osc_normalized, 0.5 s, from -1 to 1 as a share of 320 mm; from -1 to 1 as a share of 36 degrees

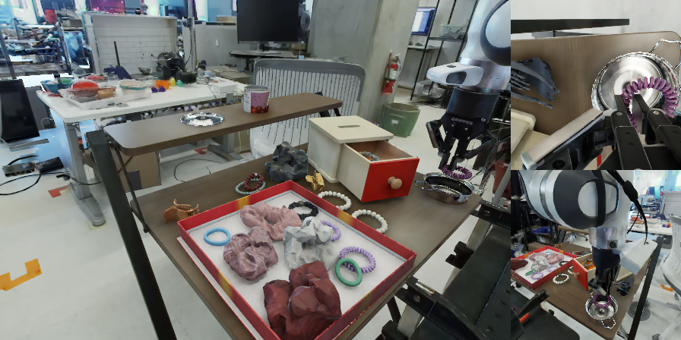R 476 -265 68, 0 0 -100, -100 -1 0, 14. Camera 278 428 336, 69 -55 -46, -61 -79 4

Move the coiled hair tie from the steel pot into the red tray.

[0.004, 0.035, 0.139, 0.002, -0.001, -0.104, 1.00]
